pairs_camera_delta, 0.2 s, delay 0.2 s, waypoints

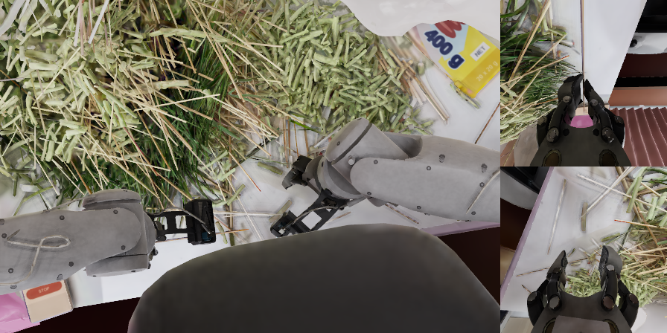R 97 39 982, -24 20 95, -74 -67 -5, 61. L -171 128 966, 0 17 99, 14 98 -17, 1. Camera 1033, 0 -17 -99

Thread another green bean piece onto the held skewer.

R: position x=-26 y=-20 z=+4 rotation rx=-4.6 ry=+1.2 rz=-10.5 grip=+1 | L: position x=-8 y=+1 z=-1 rotation rx=-0.1 ry=-0.1 rz=-0.8 grip=-1
